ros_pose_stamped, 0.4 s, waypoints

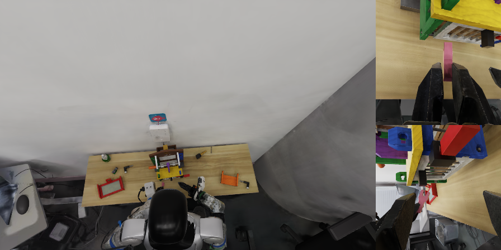R 199 -31 99, 53 79 -31, -2 -35 -94, 64. L 182 74 119, 62 -22 -75, 10 -93 36, 8. Camera 30 -40 1205, 43 -2 -90, -1 -100 2
right_pose: {position: {x: 0.1987, y: -0.0315, z: 0.0990}, orientation: {x: -0.791, y: 0.165, z: -0.218, w: 0.548}}
right_gripper: {position: 0.0636}
left_pose: {position: {x: 0.1822, y: 0.0738, z: 0.1193}, orientation: {x: 0.930, y: 0.107, z: 0.315, w: 0.155}}
left_gripper: {position: 0.0078}

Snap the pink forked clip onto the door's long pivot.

right_pose: {position: {x: 0.1987, y: -0.0315, z: 0.0970}, orientation: {x: -0.796, y: 0.161, z: -0.219, w: 0.540}}
right_gripper: {position: 0.0643}
left_pose: {position: {x: 0.1922, y: 0.0737, z: 0.0893}, orientation: {x: 0.950, y: 0.078, z: 0.301, w: -0.019}}
left_gripper: {position: 0.0000}
